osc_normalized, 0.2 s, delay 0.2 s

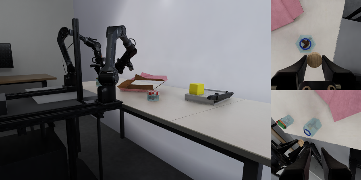R 235 38 147, -27 65 -72, -33 -76 -56, 23. L 194 174 126, 1 -27 -96, -99 -13 3, 33. Camera -471 -1174 271, 58 79 -18, 80 -60 -1

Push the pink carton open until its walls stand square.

[0.000, 0.003, 0.001, 0.000, 0.000, 0.000, 0.53, 0.034, -0.045, -0.027, 0.036, 0.014, -0.005, 1.00]
